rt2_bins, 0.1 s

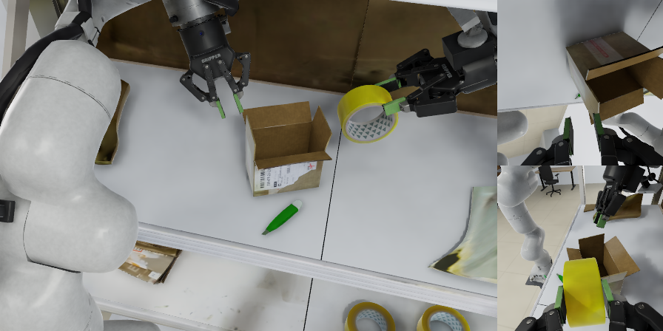R 382 -142 667, -20 89 -41, 98 22 0, 47. L 394 126 596, -35 -39 -85, 34 -90 27, 30. Camera -235 -14 1143, 67 11 -74, 16 -99 0

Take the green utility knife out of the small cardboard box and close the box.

0 134 135 128 128 128 132 236 126 130 128 123 123 129 172
